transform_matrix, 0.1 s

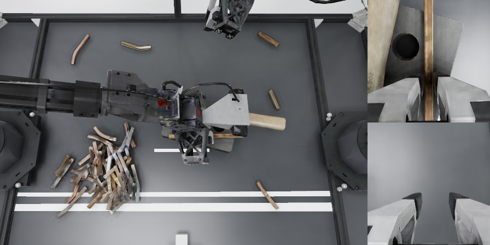R 291 -67 160, 7 50 -86, 99 -14 0, 27. L 20 -61 108, 1 -36 -93, -100 -2 0, 9. Camera -131 -13 704, 29 1 -96, 0 -100 -1
right matrix: 0.118 0.991 0.068 0.291 0.854 -0.136 0.502 -0.067 0.507 -0.001 -0.862 0.160; gripper: 0.027
left matrix: 0.021 -1.000 0.013 0.020 -0.934 -0.024 -0.356 -0.061 0.356 -0.004 -0.934 0.108; gripper: 0.009

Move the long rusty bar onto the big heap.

right gripper: 0.028
left matrix: 0.022 -1.000 0.012 0.018 -0.937 -0.025 -0.348 -0.054 0.348 -0.003 -0.937 0.134; gripper: 0.000
